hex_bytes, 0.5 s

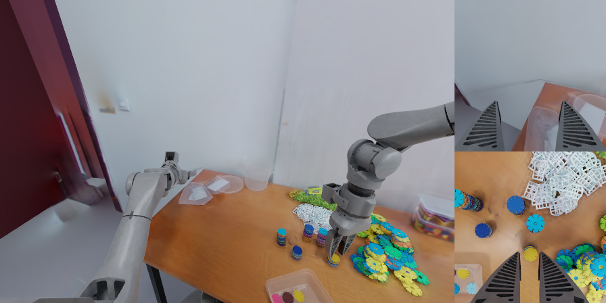R 339 533 385, 0 100 0, 97 0 26, 36. L -216 467 746, -2 47 88, 100 1 2, 119. Base. Camera 584, 0 43 90, 100 0 0

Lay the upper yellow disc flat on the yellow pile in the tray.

7E28278497E67F87EDB0380080080080080080002B800800800
